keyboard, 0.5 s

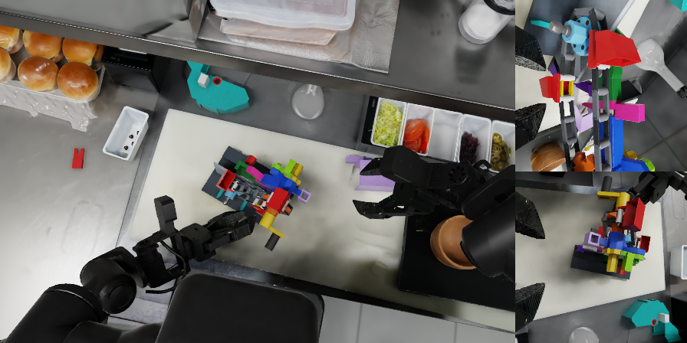R 205 829 170, -49 85 17, 31 -1 95, 55. L -20 993 133, 80 39 45, 56 -74 -36, 41. Camera 1110, 0 97 24, 100 0 0

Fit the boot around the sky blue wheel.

L> a6 r2 s3 x6
